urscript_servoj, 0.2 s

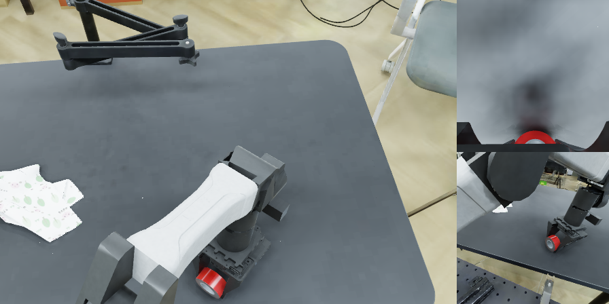R joints -36 149 132 -85 0 -1, 325 -238 20, -17 13 -98, -59 -81 -1, 48. Camera 55 -266 804, 57 0 -82, -1 -100 0
servoj([-0.6339, 2.6085, 2.2980, -1.4800, -0.0061, -0.0102])
rq_move(90)

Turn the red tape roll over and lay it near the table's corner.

servoj([-0.6344, 2.5365, 2.2370, -1.3896, -0.0081, -0.0092])
rq_move(241)
